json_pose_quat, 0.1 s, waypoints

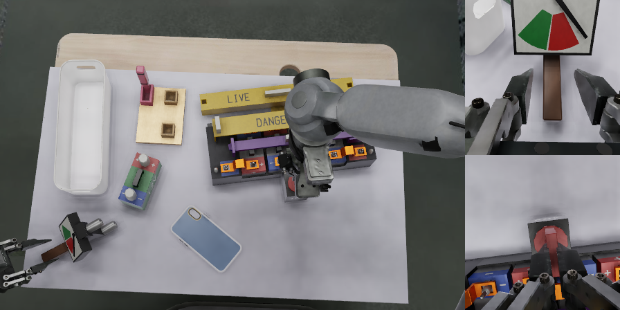R 368 -79 103, -14 -2 -99, -16 99 0, 9. L 214 413 57, 39 -74 -55, -88 -47 0, 40. Camera 108 43 1230, 26 1 -97, 4 -100 0
{"right": {"position": [0.368, -0.079, 0.103], "rotation": [0.071, 0.080, -0.994, 0.004], "gripper": 0.009}, "left": {"position": [0.214, 0.413, 0.057], "rotation": [0.246, 0.755, -0.452, 0.407], "gripper": 0.040}}

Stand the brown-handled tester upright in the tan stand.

{"right": {"gripper": 0.000}, "left": {"position": [0.216, 0.410, 0.037], "rotation": [0.245, 0.755, -0.451, 0.407], "gripper": 0.041}}
